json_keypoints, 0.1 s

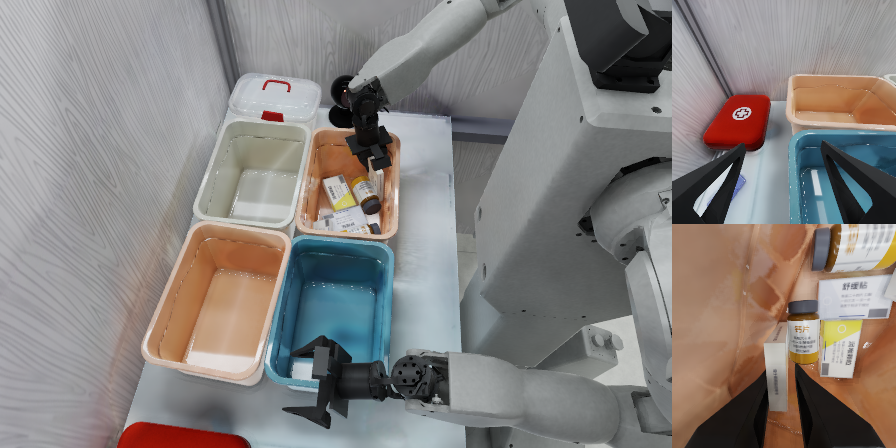R 340 -339 108, -19 9 -98, 91 39 -14, 28. L 444 249 219, 93 1 -36, 0 -100 -1, 89. Camera 351 451 1030, 6 -54 -84, -99 -11 0
{"right": {"points": [362.7, -349.0, 225.2, 318.8, -348.1, 111.0, 362.0, -329.4, 104.4]}, "left": {"points": [332.4, 248.0, 262.9, 444.6, 194.6, 218.9, 444.1, 303.5, 220.0]}}

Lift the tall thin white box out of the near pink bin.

{"right": {"points": [360.7, -349.4, 226.8, 322.8, -345.9, 111.3, 358.3, -330.2, 106.7]}, "left": {"points": [332.4, 248.0, 262.9, 444.6, 194.6, 218.9, 444.1, 303.4, 220.0]}}
